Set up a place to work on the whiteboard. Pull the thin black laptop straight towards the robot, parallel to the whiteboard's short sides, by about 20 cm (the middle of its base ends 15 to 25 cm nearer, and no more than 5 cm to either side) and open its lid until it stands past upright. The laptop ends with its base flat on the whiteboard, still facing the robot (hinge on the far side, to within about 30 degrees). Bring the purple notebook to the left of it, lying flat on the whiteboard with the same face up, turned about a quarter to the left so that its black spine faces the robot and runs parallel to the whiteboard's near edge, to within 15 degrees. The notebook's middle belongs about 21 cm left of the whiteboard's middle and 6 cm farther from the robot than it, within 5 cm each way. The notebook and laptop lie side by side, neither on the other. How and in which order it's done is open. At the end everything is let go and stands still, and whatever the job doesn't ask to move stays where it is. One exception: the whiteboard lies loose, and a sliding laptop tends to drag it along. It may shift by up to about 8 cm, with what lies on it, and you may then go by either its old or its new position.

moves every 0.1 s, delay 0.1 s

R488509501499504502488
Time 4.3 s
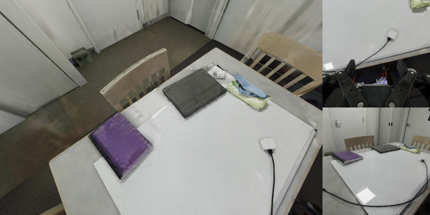C563 R601560244495598517589497546088e658468130

R475517502499508504488
R463525504499512505491
R465523503498511505500
R463525504498512505488
R462525506498513506488
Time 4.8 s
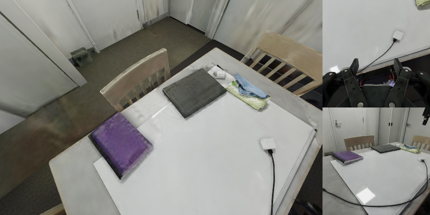C563 R592567244493598516593501537074e654465135

R458526506498515507491
R464522505498512506500
R463522506498512506489
R460522507498513506488
R456524508498515507490
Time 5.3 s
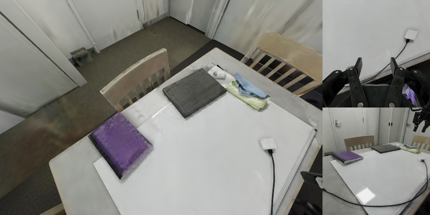C563 R580576245489598516597508523054e647463145

R462520507498512506500
R461522508498513506488
R459523509498514506488
R455525509497515507491
R461522507497512506500
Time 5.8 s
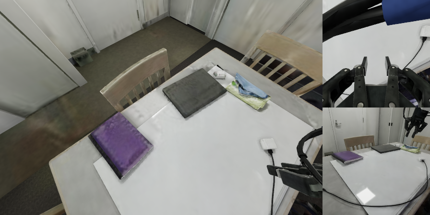C563 R568584246485597517599514507041e639462155

R460523508497512506489
R459524509498513507489
R455526508498515507491
R461522507498512506500
R460523507497513506488
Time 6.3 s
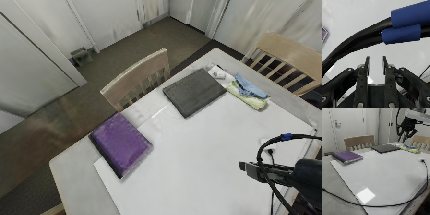C563 R555593247481597517598521492030e630463166

R459524508498514507488
R455526509498515507489
R462522508498512506500
R461524508498512505489
R460525510499512505489
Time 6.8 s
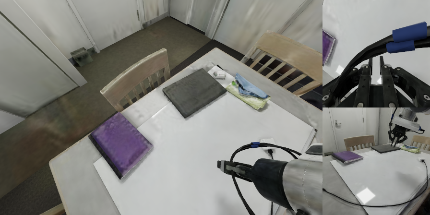C563 R542602248477596517593527477015e620467176

R456527510499514506491
R463523510499511505500
R463525511499511506494
R462526514500511506494
R459528515501512507500
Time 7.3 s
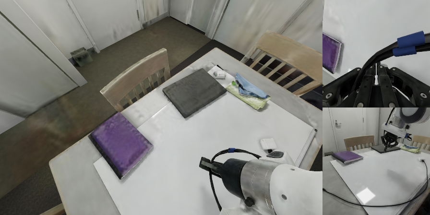C563 R530610249473594519587532463000e610473184

R457531515501512508500
R455533514502511509500
R459531515502510509500
R460531516502510509500
R461530517502510510500
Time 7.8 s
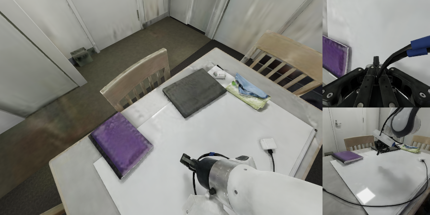C563 R516621251466591524579541454000e598483190

R463527516502510509500
R472521514502508507500
R479519512501506505500
R484517511501504503500
R489511510501503502500
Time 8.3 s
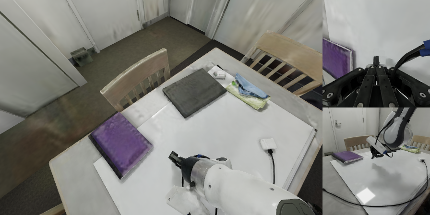C563 R508630254462588527572547449000e590492194

R491510508501503502500
R493510507501503502500
R494507506501503502500
R494508505
R495508505
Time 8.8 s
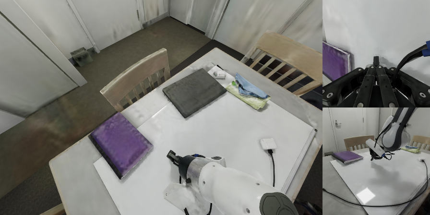C563 R507634255461588528572547449000e587496196

R495507504
R495507504
R495508504
R495508504
R496508504
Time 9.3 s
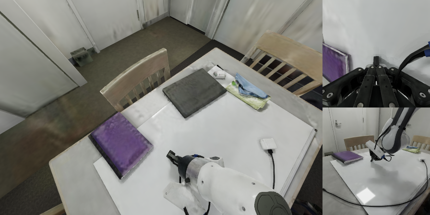C563 R506636255461588528571548449000e586498197

R496508503
R497508503
R497508503
R497508502
R497508502
R498508502
R498508502
R498508502
R498508502
R498508502
R498508502
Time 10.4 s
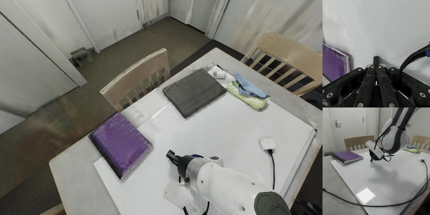C563 R506636256460587529570549449000e586498197

R499508501
R499508501
R500508501
R500508501
R500508500
R501508500
R499489500499500499519
R498471499499500499519
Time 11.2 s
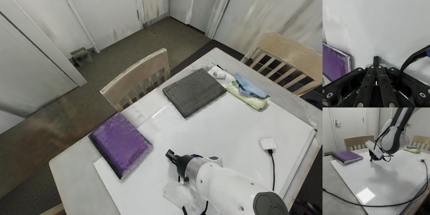C563 R505635256460587530570550449003e585498196

R485470494498501497518
R473470488497503496509
R462473484496503496500
R455479481496504496500
R454486483496504496500
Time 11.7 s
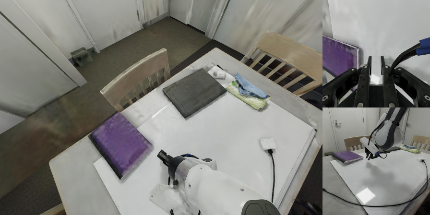C563 R495629252463589528570547446021e582497189

R455491487496505496500
R467495495497504497500
R467498497498504497500
R465499497498504496500
R461499496497504496500
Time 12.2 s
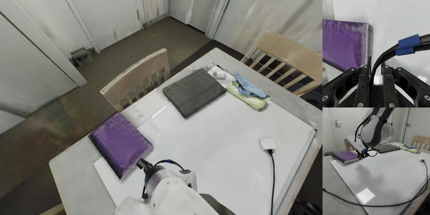C563 R481628247468591527570542442021e575501180

R465497496497503497500
R468497496498503498500
R473497499498503498500
R477497500498503498500
R479497500498503498500
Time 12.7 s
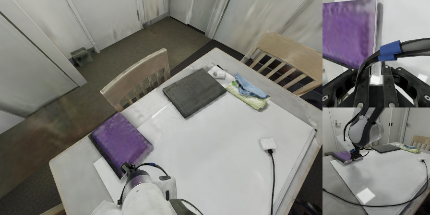C563 R470628243470592525569539439021e570507176

R483496501498503498500
R486496502499503498500
R488495502499502498500
R489495502499502498500
R490495502499502498500
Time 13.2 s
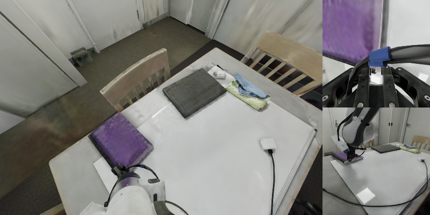C563 R464629242472593525569538438021e568511175

R490494502499502498500
R493494503499502498500
R496494504
R499494505
R501494505
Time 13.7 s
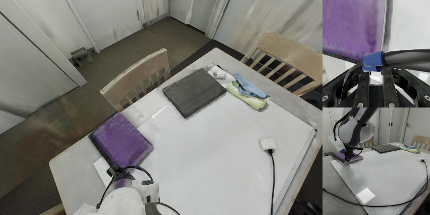C563 R461629241473593525569537437021e567513175

R502494504
R501494503
R501495502
R501495502
R502496502
R502496502
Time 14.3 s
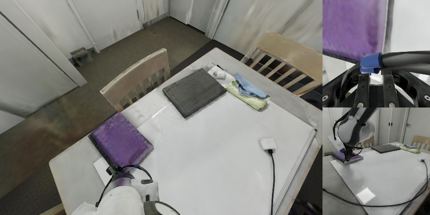C563 R461628242473593525568536437021e567513175

R501496502
R501496501
R501496501
R501497501
R502497501
R502497501
R502497501
R502497501
R502497501
R501497501
R501497500
